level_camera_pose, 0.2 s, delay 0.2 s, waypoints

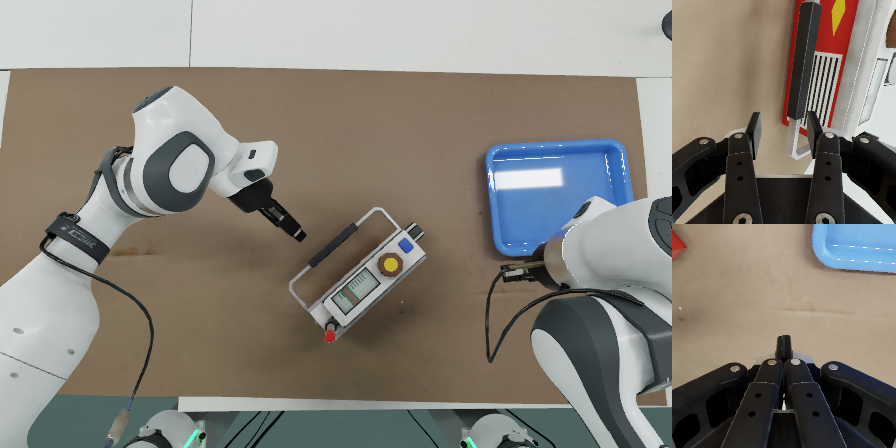R 327 657 -16, 3 99 -13, 99 -2 13, 0. L -87 729 67, 50 72 -48, 55 -69 -46, 42. Camera 867, 0 99 11, 100 0 0
R582664246503599487599498513000 L478682267550572452555431454042

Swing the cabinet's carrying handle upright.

R598662238501600494599500511000 L492688266554558439538418456042
